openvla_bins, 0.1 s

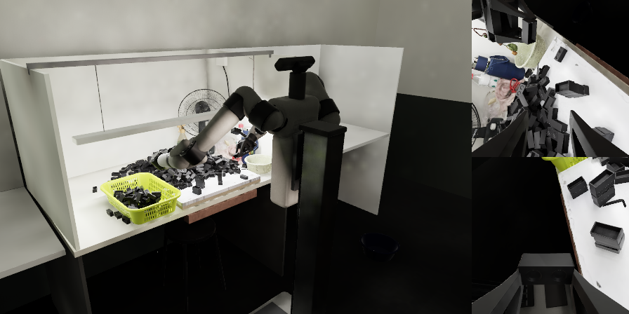R 16 -8 1771, -52 73 -45, -48 18 86, 41. L -154 6 1670, 72 21 67, 5 94 -34, 36. Camera 753, 0 -94 -34

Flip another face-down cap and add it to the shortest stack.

126 127 125 123 129 132 102 130 126 129 131 128 122 107
